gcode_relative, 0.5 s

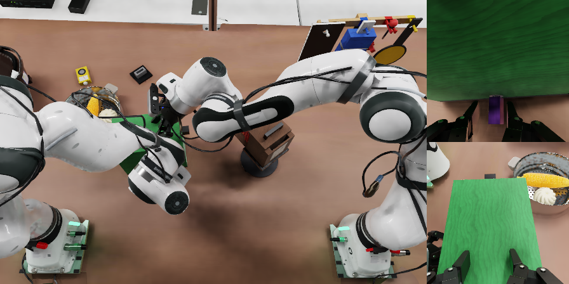R 302 190 215, -9 55 -83, 99 16 0, 56. L 204 208 29, 50 34 -80, 14 -94 -31, 40. Camera -151 -7 1105, 42 0 -91, 2 -100 1

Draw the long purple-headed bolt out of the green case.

T1 G91 G1 X0.4 Y-0.7 Z0.2 A-0.3 B0.0 C-0.2 S56.4
T2 G91 G1 X-0.4 Y-0.6 Z0.3 A0.0 B0.0 C0.0 S36.0
